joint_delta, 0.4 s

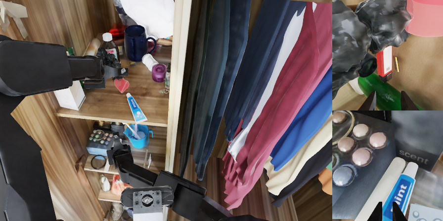R joints -38 -11 65 -56 -41 -39 25, 531 156 39, 74 30 -61, 31 -95 -9, 10. L joints -39 -174 16 90 85 -7 -22, 588 176 442, 72 11 -69, -69 0 -72, 25. Camera -70 -10 983, 66 -6 -75, -6 -100 3

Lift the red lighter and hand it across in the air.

R500502500500500500500501 L496496504494503501497502
